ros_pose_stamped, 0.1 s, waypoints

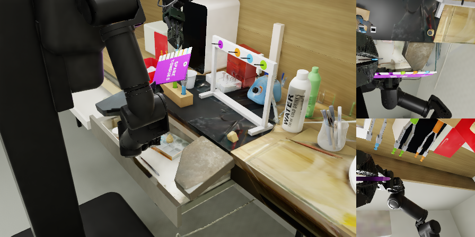R 262 -10 149, 54 62 57, -79 13 60, 7. L 384 14 270, -37 -64 -68, -89 4 45, 4. Camera -380 -1075 737, 49 70 -52, 81 -58 -1
right_pose: {position: {x: 0.2622, y: -0.0101, z: 0.1494}, orientation: {x: -0.007, y: 0.462, z: 0.659, w: 0.593}}
right_gripper: {position: 0.0071}
left_pose: {position: {x: 0.3838, y: 0.0138, z: 0.2701}, orientation: {x: 0.689, y: -0.603, z: 0.080, w: 0.395}}
left_gripper: {position: 0.0043}

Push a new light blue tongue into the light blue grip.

right_pose: {position: {x: 0.2624, y: -0.0093, z: 0.1501}, orientation: {x: -0.007, y: 0.458, z: 0.661, w: 0.594}}
right_gripper: {position: 0.0000}
left_pose: {position: {x: 0.3947, y: 0.0059, z: 0.2580}, orientation: {x: 0.701, y: -0.645, z: 0.102, w: 0.287}}
left_gripper: {position: 0.0000}
